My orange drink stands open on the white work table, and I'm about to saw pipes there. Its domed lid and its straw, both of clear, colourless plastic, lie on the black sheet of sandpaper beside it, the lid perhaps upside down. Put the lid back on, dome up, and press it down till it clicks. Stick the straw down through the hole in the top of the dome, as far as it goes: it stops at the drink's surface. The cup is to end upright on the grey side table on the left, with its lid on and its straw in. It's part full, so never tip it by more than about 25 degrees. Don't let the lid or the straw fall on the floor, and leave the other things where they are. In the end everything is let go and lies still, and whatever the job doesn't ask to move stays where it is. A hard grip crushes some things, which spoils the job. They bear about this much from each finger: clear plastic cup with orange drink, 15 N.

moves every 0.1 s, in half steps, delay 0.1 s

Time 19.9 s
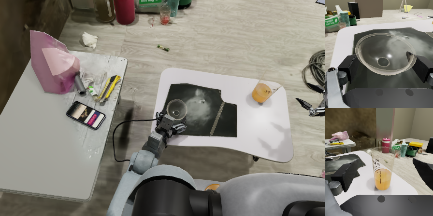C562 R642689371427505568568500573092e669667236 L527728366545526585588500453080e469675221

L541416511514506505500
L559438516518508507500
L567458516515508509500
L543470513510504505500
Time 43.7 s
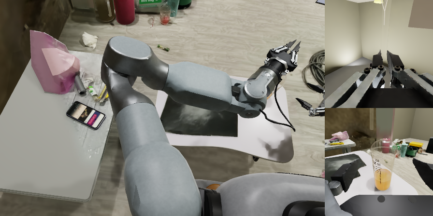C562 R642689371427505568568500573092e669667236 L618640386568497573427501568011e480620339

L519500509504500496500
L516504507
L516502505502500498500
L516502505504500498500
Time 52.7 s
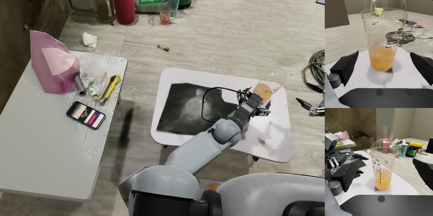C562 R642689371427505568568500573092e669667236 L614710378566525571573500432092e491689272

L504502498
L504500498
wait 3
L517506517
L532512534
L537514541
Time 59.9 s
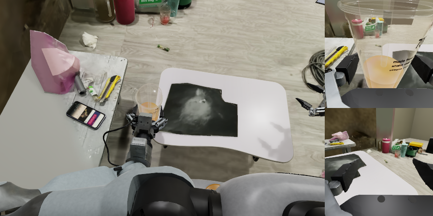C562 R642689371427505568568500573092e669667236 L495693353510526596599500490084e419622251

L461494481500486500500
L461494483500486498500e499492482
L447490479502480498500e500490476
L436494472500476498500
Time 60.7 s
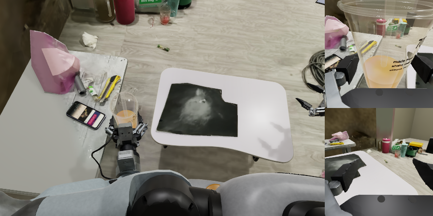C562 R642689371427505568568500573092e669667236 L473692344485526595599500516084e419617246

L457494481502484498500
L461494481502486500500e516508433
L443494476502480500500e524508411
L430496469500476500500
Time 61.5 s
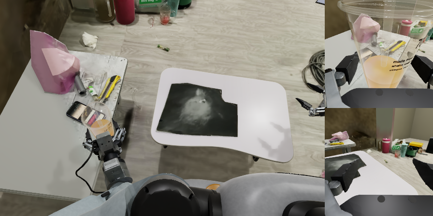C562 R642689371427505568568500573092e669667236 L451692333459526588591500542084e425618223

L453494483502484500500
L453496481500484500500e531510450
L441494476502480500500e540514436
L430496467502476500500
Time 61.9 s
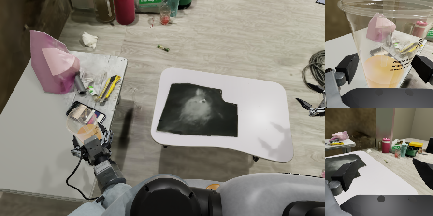C562 R642689371427505568568500573092e669667236 L439692328448526581584499554084e431619212

L455494483502484502500
L463506486502488502500e530520466
L461516485502488500500e539528458
L455518481500488500500
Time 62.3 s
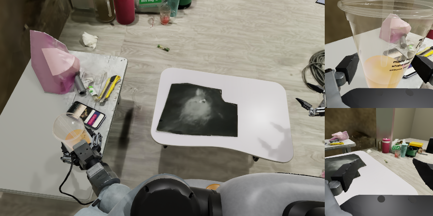C562 R642689371427505568568500573092e669667236 L429694323439526575577500564084e437622205

L474506494502494500500
L488508499e523520479
L492516499e532528476
L488516497
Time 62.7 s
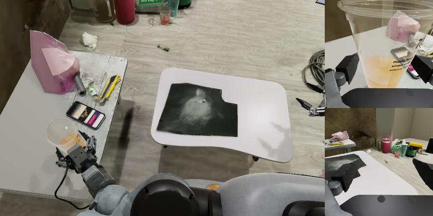C562 R642689371427505568568500573092e669667236 L425698321436526572575500567084e441625201

L492512501
L496510502e521520487
L496510502e527522482
L494508500
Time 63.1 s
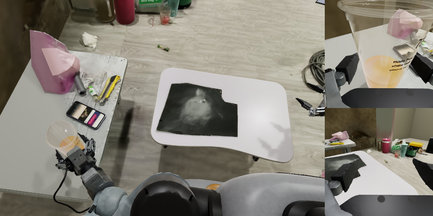C562 R642689371427505568568500573092e669667236 L424701321436526572575500566084e444628198

L494506504
L498502504
L500498502e517510489
L500496502e517510489
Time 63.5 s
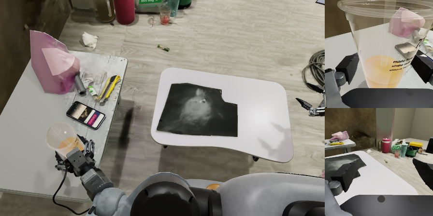C562 R642689371427505568568500573092e669667236 L423704320436526572574500567084e446631197

L498494502
L500492506
L500492506
L500494504
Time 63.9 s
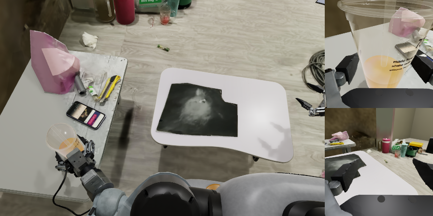C562 R642689371427505568568500573092e669667236 L423704320435526572574500567084e448632196

L500496504
L502496502
hold
hold
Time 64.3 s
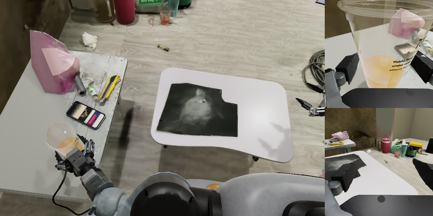C562 R642689371427505568568500573092e669667236 L423703320435526572574499567084e448632196

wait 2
L500506500
L500512500
L500514498
L498516498e523518489
L500514498e527520488
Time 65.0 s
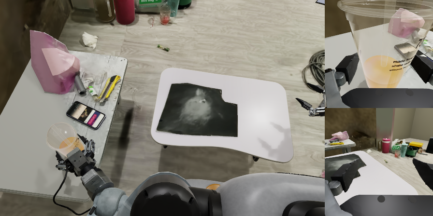C562 R642689371427505568568500573092e669667236 L423704321436525572574499567084e448633196

L496512498
L498512498
L498516496
L500518496e518514493
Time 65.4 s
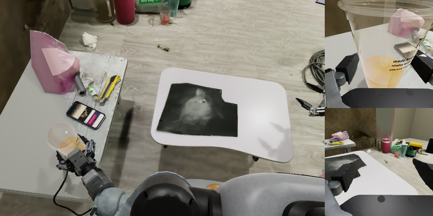C562 R642689371427505568568500573092e669667236 L422705321436524573575499567084e452636194

L500500500500500500500
L500500500
hold
hold
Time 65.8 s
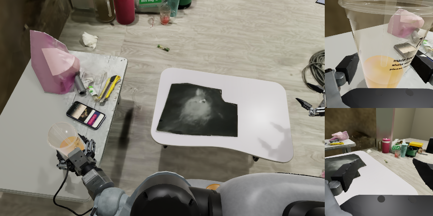C562 R642689371427505568568500573092e669667236 L423706322436524573575499566084e454637194

hold
L502502498500500500514
L502502496500500500509
L515500483500500500507
L526498470
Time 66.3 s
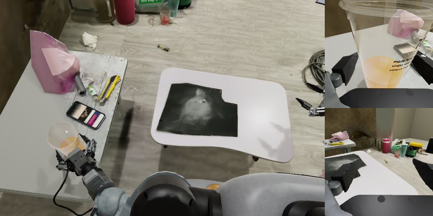C562 R642689371427505568568500573092e669667236 L423705322436523573575499566090e455637193

L537498454e547484459
L539494452e553482455
L528498466
L522494475
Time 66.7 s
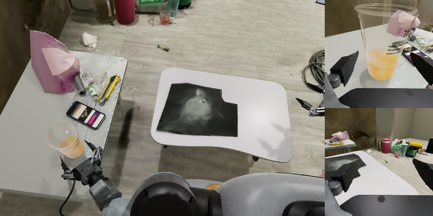C562 R642689371427505568568500573092e669667236 L429703314435523573575499567092e462634187

L522490475
L520492475
L517494481e521486483
L513496483e519488485
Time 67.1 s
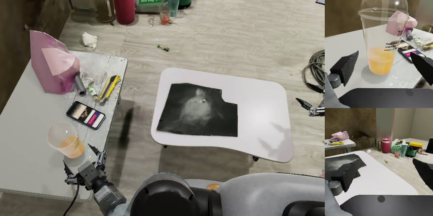C562 R642689371427505568568500573092e669667236 L433701310436523573575499566092e465631183

L511498485
L511498487
L511498487
L511498487
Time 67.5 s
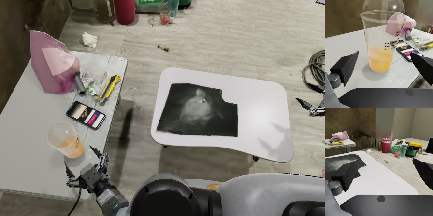C562 R642689371427505568568500573092e669667236 L435700308436523573575499566092e467629181

L509500489
L505502492
L502504494
L500504496
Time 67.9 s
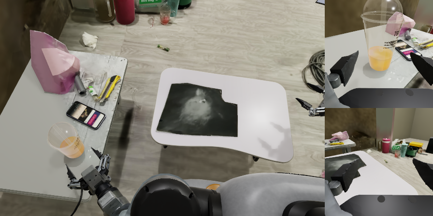C562 R642689371427505568568500573092e669667236 L437699307436523573575499566092e468628181

L500504496
L500504496
L500504496
L500504496
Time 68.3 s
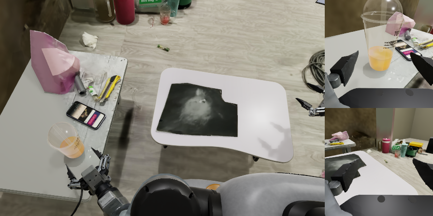C562 R642689371427505568568500573092e669667236 L437699306436523573575499566092e468627181

hold
hold
hold
hold
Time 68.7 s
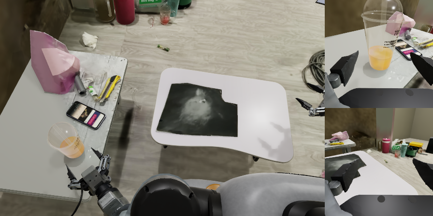C562 R642689371427505568568500573092e669667236 L437699306436523573575499566092e468627181

hold
hold
hold
hold
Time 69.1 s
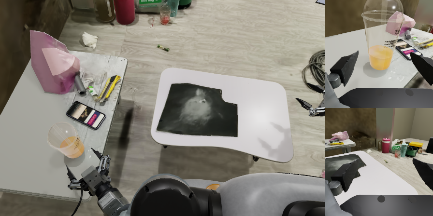C562 R642689371427505568568500573092e669667236 L437699306436523573575499566092e468627181

done
